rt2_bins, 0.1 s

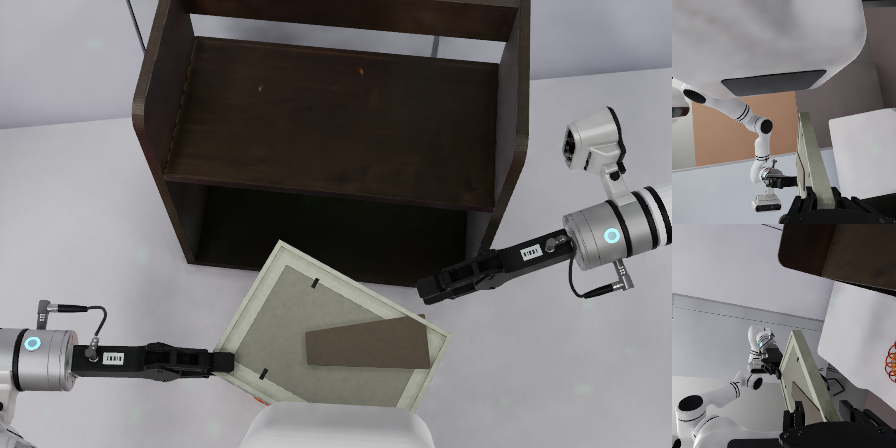R 283 -112 340, -20 95 -25, 21 -20 -96, 44. L 224 93 327, -5 -99 -10, 14 9 -99, 20. Camera -3 1 1094, 43 -3 -90, -6 -100 0

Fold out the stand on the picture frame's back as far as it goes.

0 125 129 128 128 128 128 72 128 128 128 128 128 128 255
